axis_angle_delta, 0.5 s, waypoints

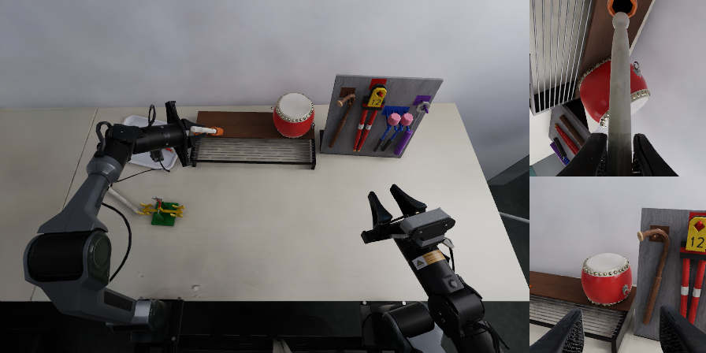R 230 -232 314, 94 30 -14, 31 -95 0, 44. L 449 197 236, 57 -58 -58, 80 24 56, 13. Camera 0 0 850, 45 3 -89, 2 -100 -2

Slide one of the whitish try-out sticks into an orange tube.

right gripper: 4.4
left position: 0.9 0.1 -1.4; rotation: -0.15 -0.31 0.94 0.4; gripper: 0.0
